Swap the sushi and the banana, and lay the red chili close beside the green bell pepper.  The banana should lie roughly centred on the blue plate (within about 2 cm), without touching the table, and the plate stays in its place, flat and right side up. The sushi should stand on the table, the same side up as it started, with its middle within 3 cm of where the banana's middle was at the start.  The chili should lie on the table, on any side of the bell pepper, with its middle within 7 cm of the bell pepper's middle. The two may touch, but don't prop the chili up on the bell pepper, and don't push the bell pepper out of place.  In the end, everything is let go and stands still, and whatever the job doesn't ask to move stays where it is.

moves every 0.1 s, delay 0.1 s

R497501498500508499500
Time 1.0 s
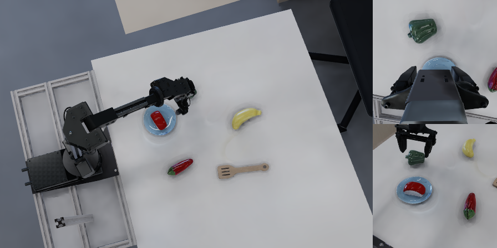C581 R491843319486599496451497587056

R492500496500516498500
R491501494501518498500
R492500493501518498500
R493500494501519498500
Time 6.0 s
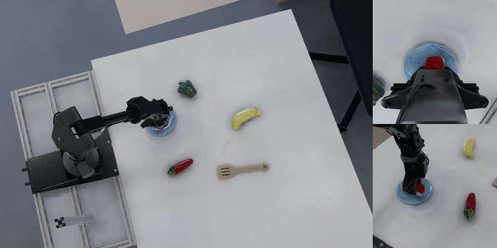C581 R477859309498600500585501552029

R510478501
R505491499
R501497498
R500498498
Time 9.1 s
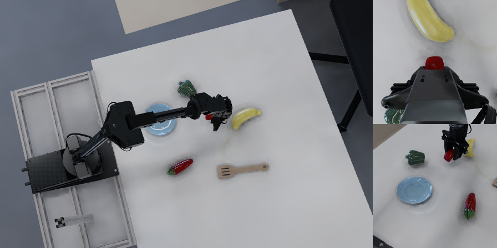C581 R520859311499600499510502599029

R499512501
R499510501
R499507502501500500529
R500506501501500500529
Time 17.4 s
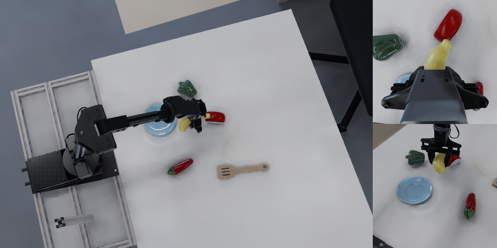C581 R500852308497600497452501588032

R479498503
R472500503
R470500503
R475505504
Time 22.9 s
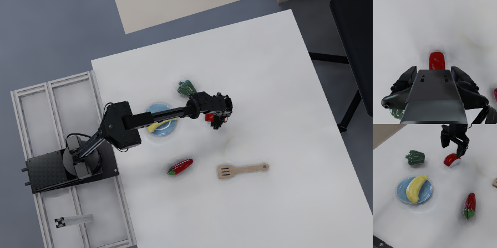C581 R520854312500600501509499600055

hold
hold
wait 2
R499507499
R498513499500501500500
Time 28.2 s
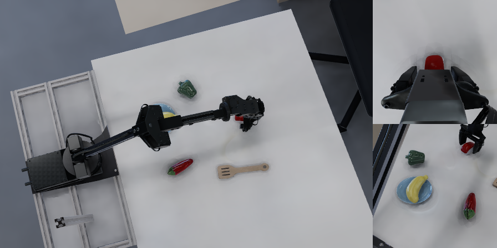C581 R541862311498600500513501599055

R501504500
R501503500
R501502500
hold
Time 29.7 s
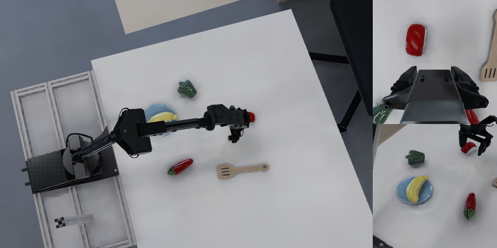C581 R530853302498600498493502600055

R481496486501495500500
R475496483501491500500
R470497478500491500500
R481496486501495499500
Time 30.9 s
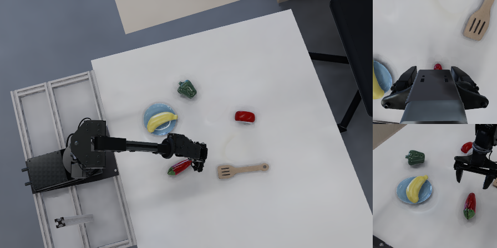C581 R502852281498600498456501590055

R484499488501496500500
R487500490501497499500
R489499492500498499500
R493499496
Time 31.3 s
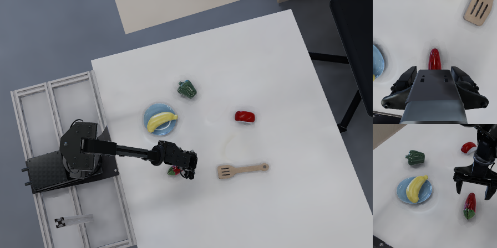C581 R496852276498600498450501587055

R495501498500499500500
R494503498501498500500
R494503497501498500500
R494503496500499500500
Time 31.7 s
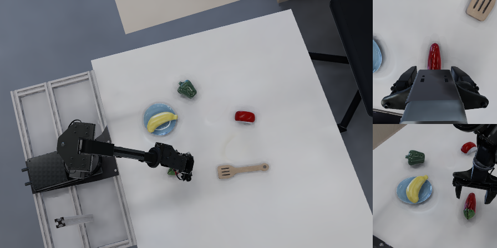C581 R494853275498600498448501585055

R494503496500498500500
R495502498
R498500499
hold
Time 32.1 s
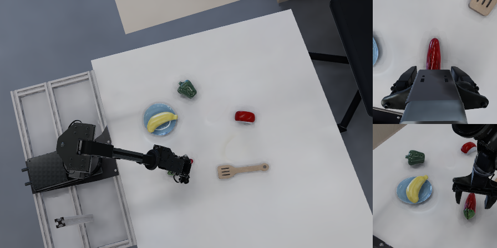C581 R493855274498600498446501584055

R498500501
hold
hold
hold
hold
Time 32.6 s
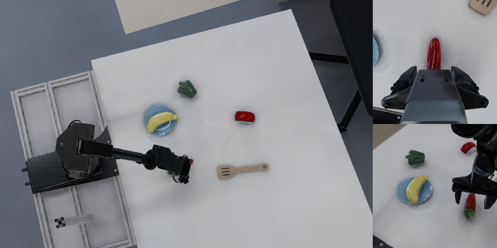C581 R493854274498600498446501584055

R499507500
R500514501
R499519502
R498522501
R497518501
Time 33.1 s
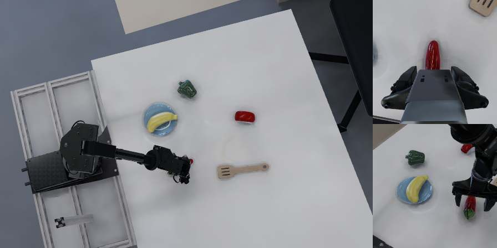C581 R493859274501600498446502584055

R498514501
R499508501
R499504501
R499502501500500501460
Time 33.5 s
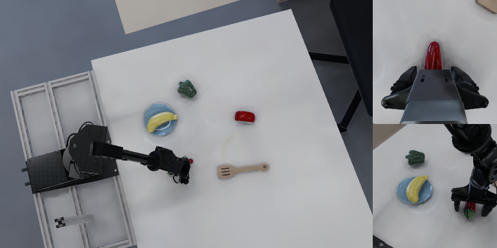C581 R493863274500600498446502584055

R499502502500499501460
R499502501500500500460
R499501500500500500473
R499488501500500500473
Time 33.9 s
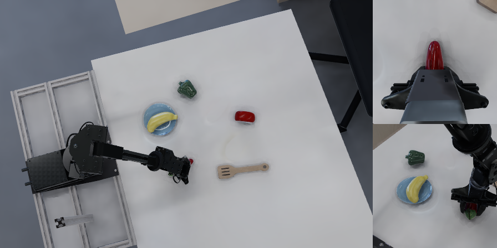C581 R493863274500600498446501584028

R499475501500500500473
R501462505
R504454509
R506469505
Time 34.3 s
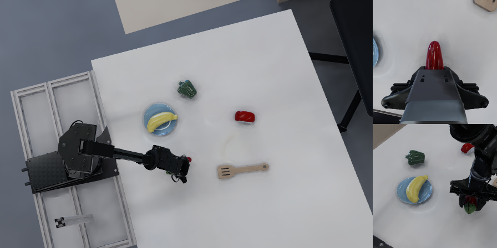C581 R492857274498600500447499585028

R503487503
R500496500
R499498500
R500498501
R500497500
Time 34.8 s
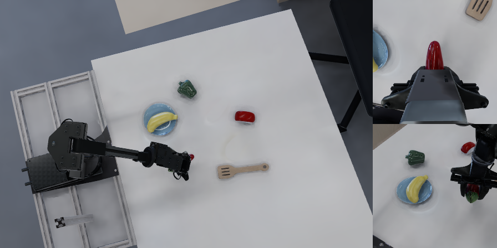C581 R493849276500600499447501585028

R500498500
hold
hold
hold
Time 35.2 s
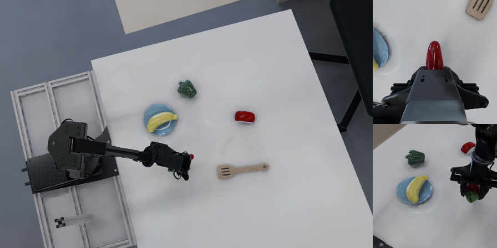C581 R493849276500600499447501585028

R503499513500498500490
R505497526500495500490
R507499535500492500490
R507501537500492501490
R507502537500492501490
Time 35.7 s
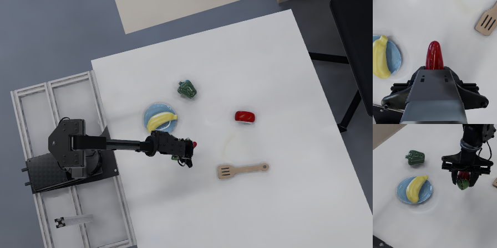C581 R496847286501600499443502582028

R507502537500491501490
R506502537500491501490
R506503537500492501490
R504503523500495501490
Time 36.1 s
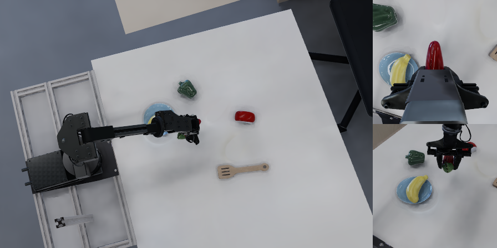C581 R499847301501600500435501576028

R503506523499494501490
R506509529499494501490
R505510530500494501490
R501518519500494501490
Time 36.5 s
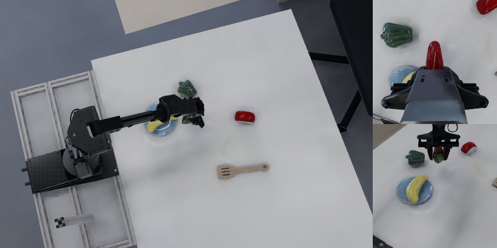C581 R502848311501600499429501570028

R501523511500495501490
R502520507500497500490
R501518503
R501516502
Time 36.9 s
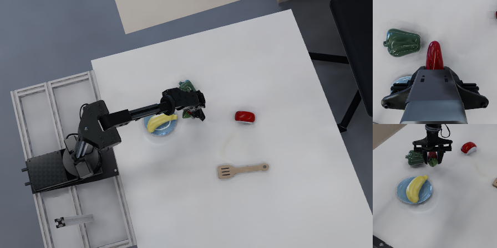C581 R502855315499600498426501567028

R501515501
R500514500
R499512500
R499510501
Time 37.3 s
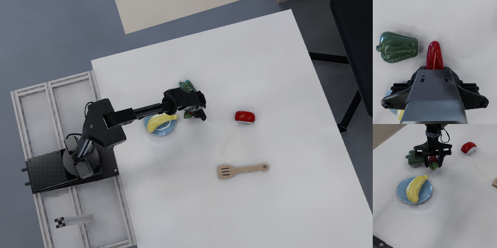C581 R503859316500600498425502566028

R499511500
R500511500
R500509500
R499506500501500500523
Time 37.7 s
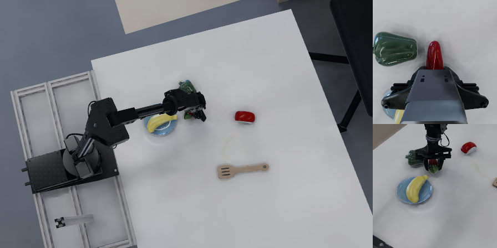C581 R503862316500600498425502566028

R499504500501500500523
R500504500501500500518
R500504500
R500504500
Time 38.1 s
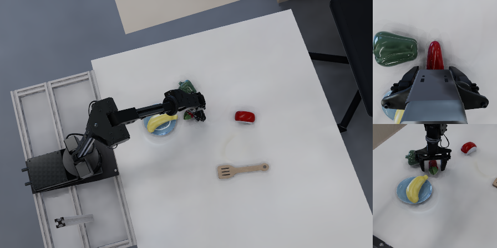C581 R503863316500600498425501566049

hold
hold
hold
hold
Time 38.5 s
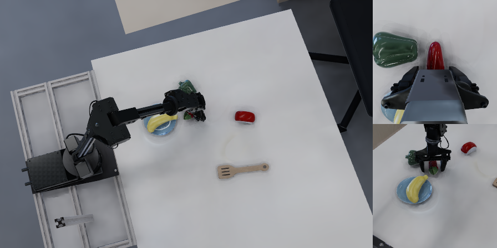C581 R503863316500600499424501565049

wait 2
R500488500
R500476500
R500465500
R501456501
R503461501500500498507
R502471500499500499507
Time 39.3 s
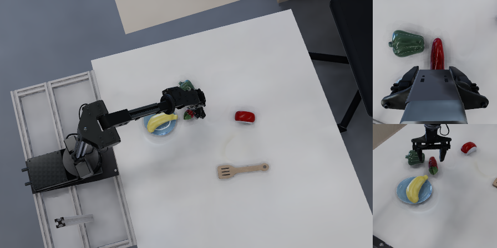C581 R502852316499600500424499565050

R500483499
R500492499
R500496499
R500496500
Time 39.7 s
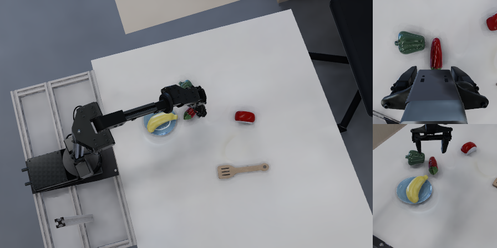C581 R502847316499600499424500565055

R500497499
R499497499
R500497499
hold
hold
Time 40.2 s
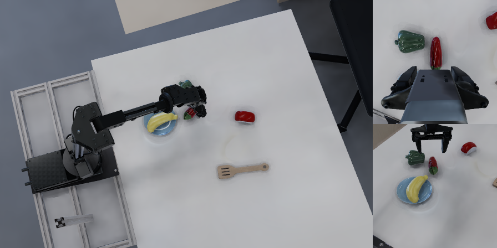C581 R502846316499600499424500565055

hold
hold
hold
hold
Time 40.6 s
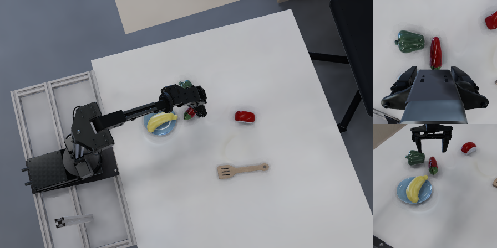C581 R502846316499600499424500565055

hold
hold
hold
hold
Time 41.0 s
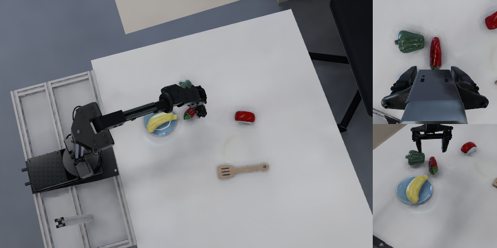C581 R502846316499600499424500565055

hold
hold
hold
hold
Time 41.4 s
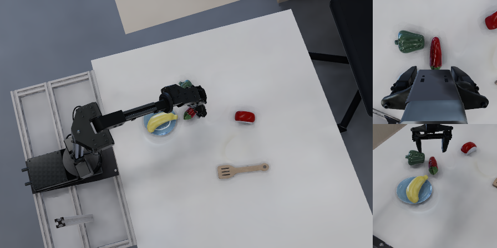C581 R502846316499600499424500565055

done
